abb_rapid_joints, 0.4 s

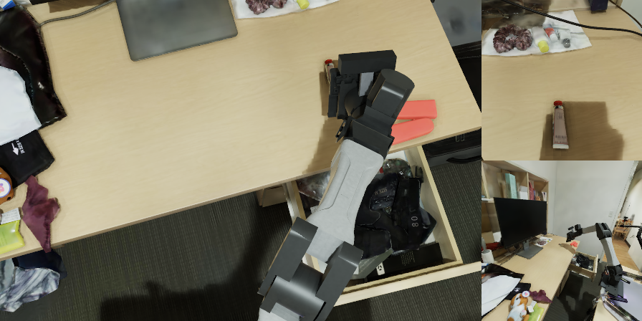R joints -32 130 102 -10 -26 -21, 533 -265 95, 83 -1 -56, 1 -100 3, 50. Camera 144 -25 999, 28 -2 -96, -7 -100 0
MoveAbsJ [-32.1,130.4,102.3,-10.5,-25.6,-21.3], vmax, fine, tool0;
g_MoveTo 50.1;

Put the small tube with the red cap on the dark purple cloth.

MoveAbsJ [-32.6,132.5,102.6,-11.3,-26.3,-22.0], vmax, fine, tool0;
g_MoveTo 50.0;
